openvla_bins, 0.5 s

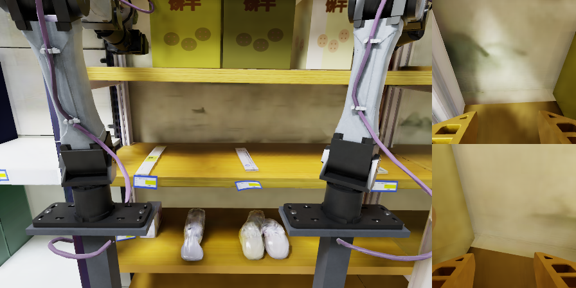R 444 -295 792, -23 -7 97, 97 -5 23, 42. L -255 -298 785, 6 -7 100, 100 2 -6, 43. Camera 272, 0 -96 -29

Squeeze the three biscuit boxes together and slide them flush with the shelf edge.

81 128 128 127 113 127 114 153 128 129 127 157 134 118
